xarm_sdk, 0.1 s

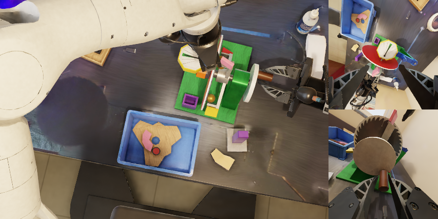R 461 -185 110, 27 91 -32, 86 -8 50, 30. L 441 -30 264, 4 -20 -98, 93 38 -4, 81. Camera 107 1 1068, 23 4 -97, 18 -98 0
right.set_servo_cartesian([461.0, -184.9, 110.4, 122.9, -53.7, 136.2])
right.set_gripper_position(315)
left.set_servo_cartesian([441.2, -29.8, 264.0, -177.5, 11.3, 112.6])
left.set_gripper_position(836)

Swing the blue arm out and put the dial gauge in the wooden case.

right.set_servo_cartesian([461.2, -184.9, 110.5, 123.0, -53.7, 136.1])
right.set_gripper_position(308)
left.set_servo_cartesian([442.5, -29.0, 264.2, -172.8, 9.3, 137.5])
left.set_gripper_position(850)
